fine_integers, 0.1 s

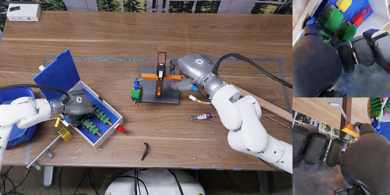R 510 -36 308, 15 29 -95, -99 7 -14, 10, tips -67 -152 222, -66 -169 224, -35 -148 128, -15 -150 123, 1 -156 118. L 471 291 49, 5 18 -98, 73 -68 -9, 32, tips -58 149 221, -57 190 221, -27 155 120, -5 155 118, 13 161 109. Camera 53 51 1195, 40 -1 -92, -1 -100 0
51022,-3644,30847,-19509,20435,1515,1038,-6684,-15156,22249,-6593,-16934,22410,-3475,-14786,12821,-1491,-15013,12289,109,-15629,11763,47057,29092,4917,-27396,-11870,-1725,3225,-5835,14908,22059,-5725,18966,22075,-2706,15487,11981,-521,15502,11791,1297,16125,10916

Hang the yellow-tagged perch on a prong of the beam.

51028,-3648,30849,-19529,20430,1511,0,-6698,-15131,22262,-6594,-16937,22411,-3475,-14786,12821,-1492,-15014,12289,109,-15629,11763,47059,28990,4490,-27403,-11868,-1602,0,-5714,15162,21992,-5651,18775,22033,-2706,15487,11980,-523,15506,11785,1297,16126,10916
